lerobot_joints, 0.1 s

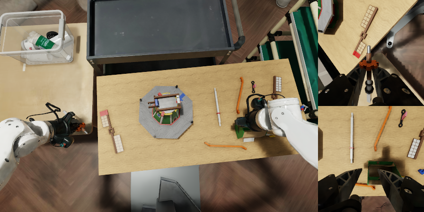R joints -6 -22 -13 -95 134 56 -46, 406 -341 97, 8 0 -100, 4 -100 0, 39. L joints -18 -17 48 -88 8 -28 -35, 427 357 96, 24 -27 -93, -69 63 -35, 12. Camera 308 22 861, 24 -1 -97, -4 -100 0
{"right_j1.pos": -6.4, "right_j2.pos": -21.7, "right_j3.pos": -13.4, "right_j4.pos": -94.8, "right_j5.pos": 134.4, "right_j6.pos": 55.9, "right_j7.pos": -45.8, "right_grip.pos": 52, "left_j1.pos": -17.9, "left_j2.pos": -17.5, "left_j3.pos": 48.2, "left_j4.pos": -88.5, "left_j5.pos": 8.1, "left_j6.pos": -28.3, "left_j7.pos": -35.3, "left_grip.pos": 15}

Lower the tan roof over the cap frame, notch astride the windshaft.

{"right_j1.pos": -6.4, "right_j2.pos": -21.7, "right_j3.pos": -13.4, "right_j4.pos": -94.8, "right_j5.pos": 134.4, "right_j6.pos": 55.9, "right_j7.pos": -45.8, "right_grip.pos": 53, "left_j1.pos": -24.3, "left_j2.pos": -13.2, "left_j3.pos": 47.4, "left_j4.pos": -97.8, "left_j5.pos": 15.3, "left_j6.pos": -28.1, "left_j7.pos": -40.7, "left_grip.pos": 0}
